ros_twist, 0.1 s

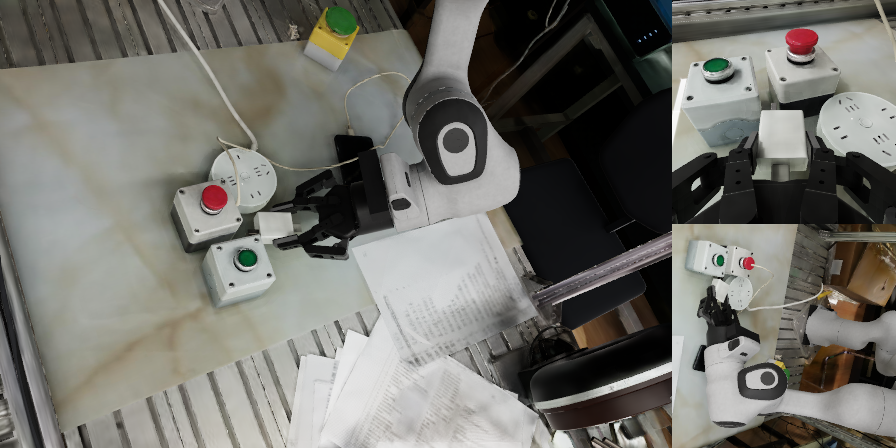R 574 -59 51, -22 -79 -57, -96 27 0, 39. Camera 810 -407 749, -26 51 -82, 40 83 39

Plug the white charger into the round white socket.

twist: {linear: {x: -0.021, y: 0.019, z: 0.094}, angular: {x: 0.66, y: 0.00, z: 0.13}}
gripper: {position: 0.000}
